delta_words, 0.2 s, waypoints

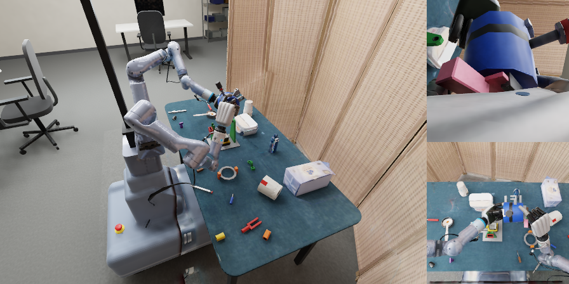R 83 511 883, 26 19 94, 0 -98 20, 85, tips -14 89 129, -23 161 134, -28 82 82, -48 88 81, -64 89 70. L 105 545 948, 38 -40 -83, 83 55 11, 3, tips -18 111 96, -2 118 131, 8 89 66, 27 85 67, 45 85 61. Camera 873, -1 65 76, 100 1 0

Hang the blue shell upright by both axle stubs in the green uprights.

R tipaway 0 close 41t500500500i500500500 L tipaway 0 close 3
